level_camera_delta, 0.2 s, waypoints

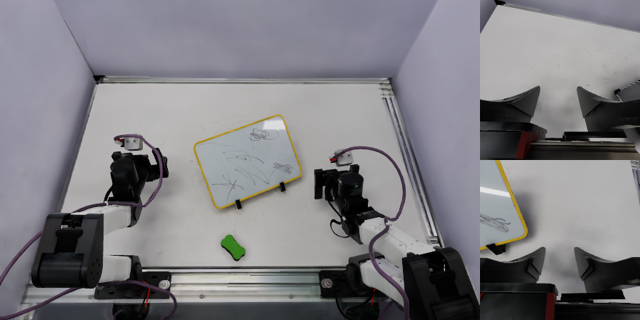R 279 900 462, -5 48 88, 99 -9 11, 63. L -275 876 520, 4 32 94, 99 -16 1, 82. Camera 951, 0 86 51, 100 0 0

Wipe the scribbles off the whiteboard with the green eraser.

R478509461486493495495 L517498488497511486500
